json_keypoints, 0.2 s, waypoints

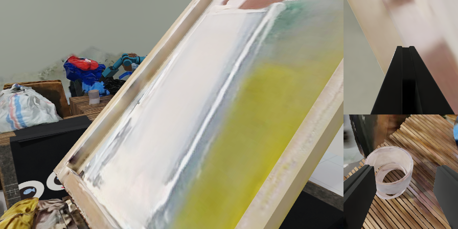R 647 -858 792, 63 -36 -69, -59 -79 -14, 46. L 288 764 1379, 86 -15 48, 47 58 -67, 0. Camera 940 1679 1394, -32 -88 -34, -94 34 0
{"right": {"points": [571.1, -815.3, 874.6, 666.8, -831.8, 796.6, 627.6, -884.2, 787.6]}, "left": {"points": [183.8, 781.0, 1320.7, 292.2, 769.4, 1371.8, 282.8, 757.8, 1385.2]}}

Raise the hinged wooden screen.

{"right": {"points": [572.2, -813.3, 873.0, 668.2, -828.7, 795.2, 628.9, -881.6, 785.8]}, "left": {"points": [181.3, 786.8, 1323.6, 289.7, 775.0, 1374.8, 280.3, 763.4, 1388.1]}}
